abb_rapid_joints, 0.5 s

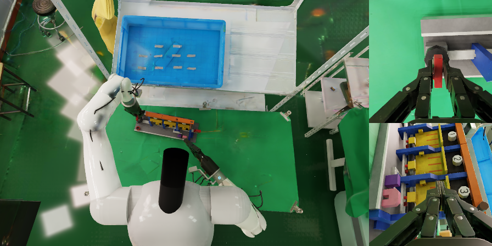R joints 13 -64 -26 52 -8 -70 -155, 319 -61 127, 75 66 -1, 10 -10 99, 0. L joints -126 73 112 -41 74 80 -99, 474 223 112, 1 0 -100, -21 -98 0, 15. Camera 40 -42 1347, 30 -1 -95, -1 -100 1
T_ROB_R: MoveAbsJ [12.5,-64.3,-26.0,51.8,-7.7,-70.3,-155.1], vmax, fine, tool0;
T_ROB_R: g_MoveTo 0.0;
T_ROB_L: MoveAbsJ [-125.9,73.3,112.0,-41.0,73.5,79.7,-99.3], vmax, fine, tool0;
T_ROB_L: g_MoveTo 15.5;

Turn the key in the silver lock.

T_ROB_L: MoveAbsJ [-125.4,71.9,109.0,-43.4,76.2,80.3,-44.6], vmax, fine, tool0;
T_ROB_L: g_MoveTo 0.0;
